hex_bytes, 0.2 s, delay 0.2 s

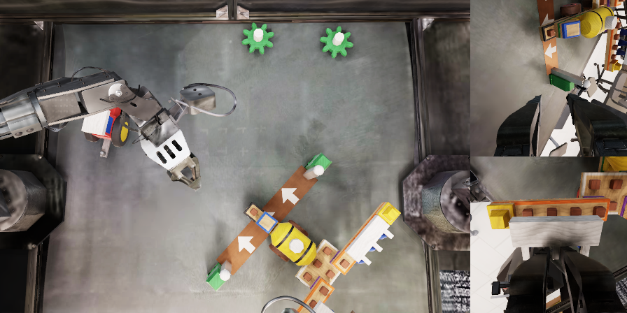R 150 700 -232, 1 100 2, 62 -2 78, 8. L -81 684 44, 44 73 -52, 49 -69 -54, 29. Camera 861, 0 99 12, 100 1 0

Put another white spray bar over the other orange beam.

7F57F5822800800800FFF7FB7FF8098008008008B5
